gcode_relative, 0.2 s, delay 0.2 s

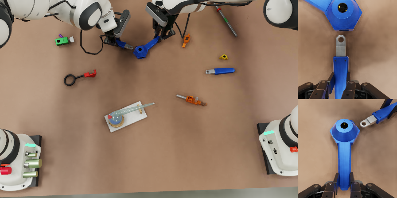R 505 -68 22, -27 36 -89, 80 59 0, 24. L 497 128 22, -6 -14 -99, -91 41 -1, 27. Camera -185 -6 1067, 34 0 -94, -5 -100 -2

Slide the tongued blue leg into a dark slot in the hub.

T1 G91 G1 X0.0 Y0.0 Z0.0 A0.0 B0.0 C0.0 S0.3
T2 G91 G1 X0.0 Y0.0 Z0.0 A0.0 B0.0 C0.0 S0.0
